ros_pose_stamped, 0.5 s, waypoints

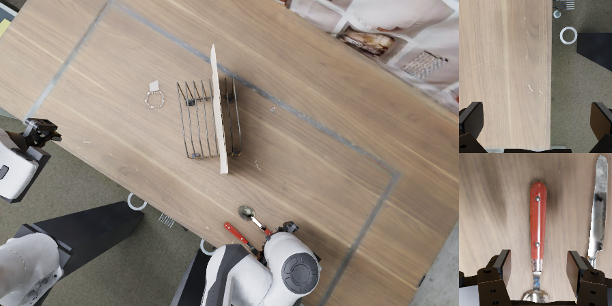R 417 -297 77, -1 0 -100, -98 17 1, 46. L 334 240 326, 2 -1 -100, -100 2 -2, 85. Camera 499 -97 996, 6 3 -100, 53 -85 1
right_pose: {position: {x: 0.4173, y: -0.2971, z: 0.0769}, orientation: {x: 0.643, y: -0.766, z: -0.005, w: 0.003}}
right_gripper: {position: 0.0461}
left_pose: {position: {x: 0.3342, y: 0.2401, z: 0.3263}, orientation: {x: -0.700, y: 0.714, z: -0.011, w: 0.005}}
left_gripper: {position: 0.0849}

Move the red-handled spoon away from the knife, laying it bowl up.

right_pose: {position: {x: 0.4173, y: -0.2971, z: 0.0429}, orientation: {x: 0.640, y: -0.768, z: -0.003, w: 0.001}}
right_gripper: {position: 0.0459}
left_pose: {position: {x: 0.3591, y: 0.2379, z: 0.3013}, orientation: {x: -0.778, y: 0.628, z: -0.011, w: 0.006}}
left_gripper: {position: 0.0760}
